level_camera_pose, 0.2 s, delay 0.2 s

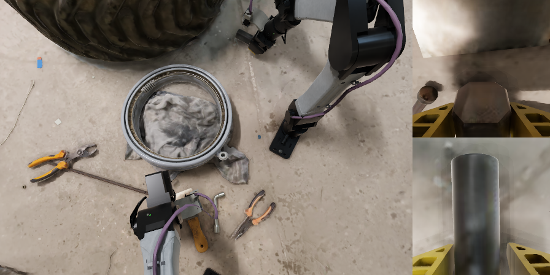R 178 705 492, -35 92 20, 51 1 86, 44. L -117 692 -88, -17 98 -9, 39 -2 -92, 41. Camera 723, 0 98 20, 100 0 0
R544676373465592520551501586044 L471673228483598491539498408041

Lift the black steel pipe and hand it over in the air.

R544676373465592520551501586000 L471674229485598492540499409055
